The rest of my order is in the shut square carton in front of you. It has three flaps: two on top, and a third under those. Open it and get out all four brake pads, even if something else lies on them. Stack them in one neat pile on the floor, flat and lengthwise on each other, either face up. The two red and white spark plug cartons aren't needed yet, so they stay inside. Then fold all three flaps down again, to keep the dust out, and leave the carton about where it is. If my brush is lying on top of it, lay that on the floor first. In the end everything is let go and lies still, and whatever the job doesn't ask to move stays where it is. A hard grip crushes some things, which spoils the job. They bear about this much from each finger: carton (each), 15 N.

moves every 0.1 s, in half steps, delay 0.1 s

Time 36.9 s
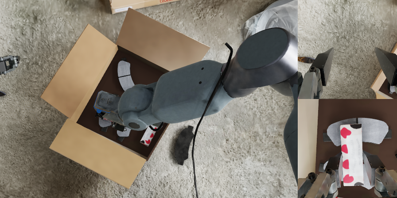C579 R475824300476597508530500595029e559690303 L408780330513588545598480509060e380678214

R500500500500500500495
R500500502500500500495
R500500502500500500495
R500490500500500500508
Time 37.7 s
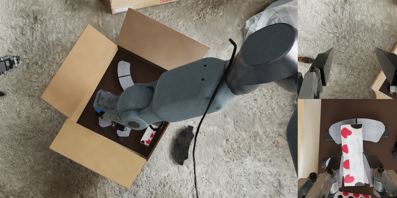C579 R476819300476597508530500595028e561687304 L408780330513588545598480509060e380678214

R496484500
hold
hold
hold
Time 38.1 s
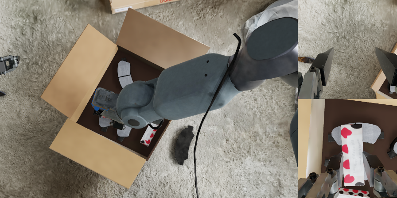C579 R475815300476597508530500595028e563685305 L408780330513588545598480509060e380678214

R526502515500514500500
R553502530500528500500
R564504535500532500500
R557502529500530502500
R555500528500530502500
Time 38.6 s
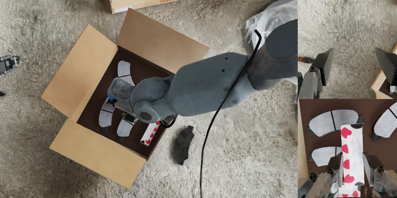C579 R486816306478597512547499588028e571685305 L408780330513588545598480509060e380678214

R559502531498532500500
R544500523498524500500
R543506525500526500500
R549512528500534502500
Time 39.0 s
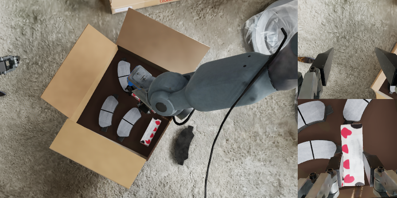C579 R497816312481597516564500576028e581686303 L408780330513588545598480509060e380678214

R542536521500522500500
R523552513500508500500
R508548503
R506540503
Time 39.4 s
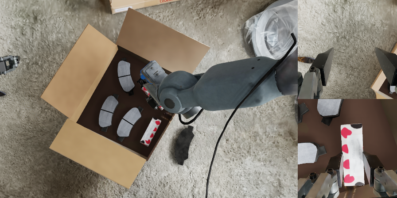C579 R504823316482597518574501567028e584690300 L408780330513588545598480509060e380678214

R500526500
R500518500
R500510500500500500520
R500506500500498500520
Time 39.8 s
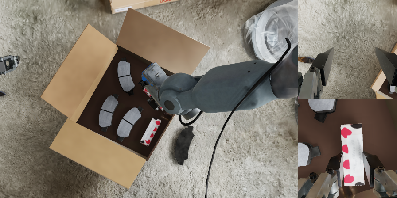C579 R504828316483597518574500567030e582692299 L408780330513588545598480509060e380678214

R498502500500498500515
R498502500500500500505
R498498500e507506495
R500496498
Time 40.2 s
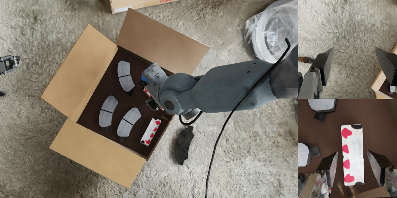C579 R504828316483597518574500568046e583692299 L408780330513588545598480509060e380678214

R507472493
R509450489
R477446503504514502514
R448454514506528505514
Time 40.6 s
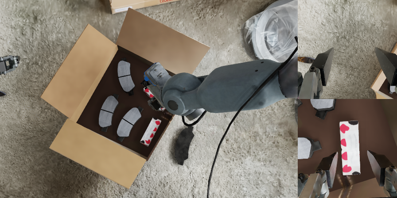C579 R506822316484597520576499565048e586691299 L408780330513588545598480509060e380678214

R434460515505534507510
R438462517506534505500
R440462517506534505500
R439462519508534505500e464538482
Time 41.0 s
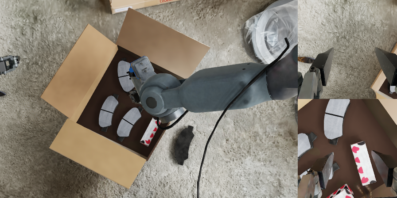C579 R495814319487595527589499545058e581694298 L408780330513588545598480509060e380678214

R443464520508536505500e462540478
R442466516506536505500
R465480510502520502500
R487494505
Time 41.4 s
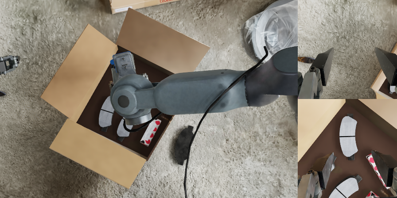C579 R483806323492594534597500523058e573700296 L408780330513588545598480509060e380678214

R506504503
hold
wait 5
R499528510
R496554520
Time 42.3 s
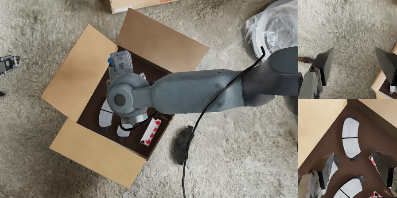C579 R483807324492594534598500521058e571701295 L408780330513588545598480509060e380678214

R497568524
R499570524e473534471
R501570524e472538467
R498562518
